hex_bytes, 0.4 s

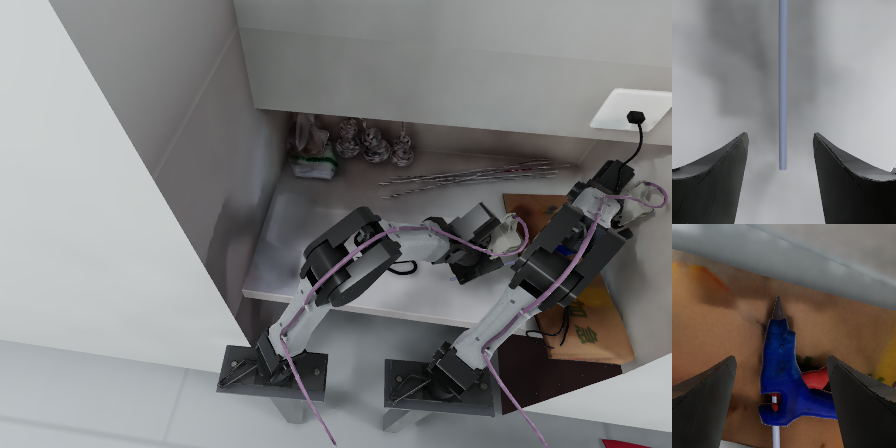R 605 812 478, 61 78 12, 23 -2 -97, 68. L 333 848 417, 63 76 16, 25 0 -97, 49. Camera 896, 2 84 54, 100 -2 0

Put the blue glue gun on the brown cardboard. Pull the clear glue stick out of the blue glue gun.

7D98058117FE7FB7F73807E08098147FF7F97F970F
